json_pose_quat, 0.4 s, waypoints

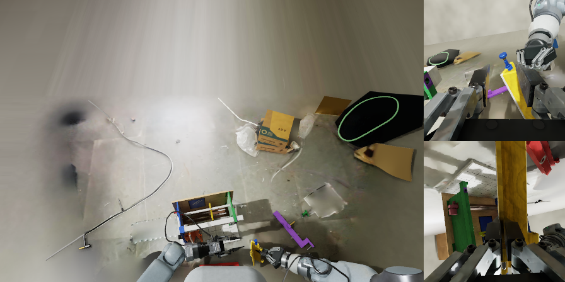R 275 -169 157, 36 79 -49, -86 49 15, 5. L 292 -92 247, 18 -98 -1, -97 -18 -16, 32. Camera 41 14 1564, 50 2 -87, 1 -100 -2
{"right": {"position": [0.275, -0.169, 0.157], "rotation": [0.401, -0.403, 0.763, 0.308], "gripper": 0.005}, "left": {"position": [0.292, -0.092, 0.247], "rotation": [0.406, 0.509, -0.496, 0.574], "gripper": 0.032}}

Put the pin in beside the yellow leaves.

{"right": {"position": [0.276, -0.168, 0.157], "rotation": [0.400, -0.405, 0.763, 0.307], "gripper": 0.000}, "left": {"position": [0.307, -0.091, 0.266], "rotation": [0.262, 0.437, -0.661, 0.551], "gripper": 0.034}}
